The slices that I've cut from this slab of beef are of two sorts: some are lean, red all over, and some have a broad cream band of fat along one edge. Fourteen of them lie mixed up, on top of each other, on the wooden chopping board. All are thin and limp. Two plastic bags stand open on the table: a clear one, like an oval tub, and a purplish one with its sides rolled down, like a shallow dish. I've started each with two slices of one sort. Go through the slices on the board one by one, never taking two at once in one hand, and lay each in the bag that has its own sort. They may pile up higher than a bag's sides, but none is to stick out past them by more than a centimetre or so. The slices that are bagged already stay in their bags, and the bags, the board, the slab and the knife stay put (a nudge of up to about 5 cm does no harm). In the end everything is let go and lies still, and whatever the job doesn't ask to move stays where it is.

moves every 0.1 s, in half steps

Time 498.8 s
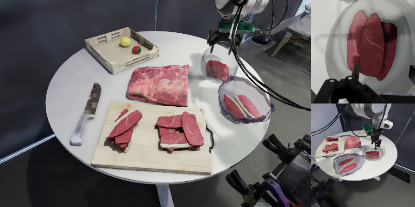C545 R581626463498600499400498509080e610513355

R489428419499500496500
R483446402499498496500
R482458392
R480474388501498496500
R479484391504496494500
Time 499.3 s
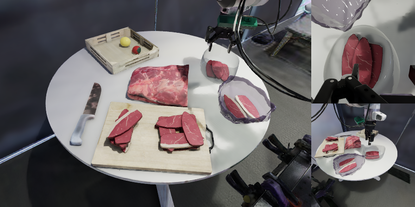C545 R574618449498600496400498505080e608501347

R480490393507494496500
R481492395507494496500
R481492395507494496500
R479492395507494496500
R477490398508494497500
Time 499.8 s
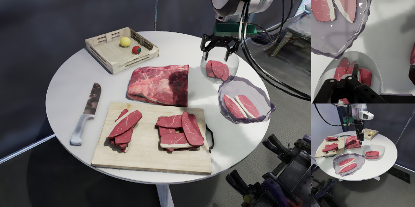C545 R567618432499600495400499499080e607492338

R476490398508494497500
R476490398508494497500
R476490400510494499500
R476490400510494499500
R476492400508494499500
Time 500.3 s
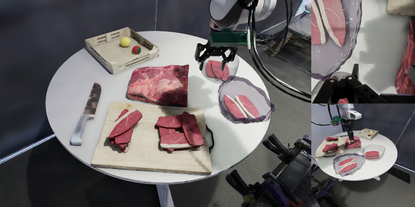C545 R559618416500600495400499494080e606486330

R476490400508494499500
R477490402508494499500
R477490404510494499500
R476490405510494499500
R476490405508494499500
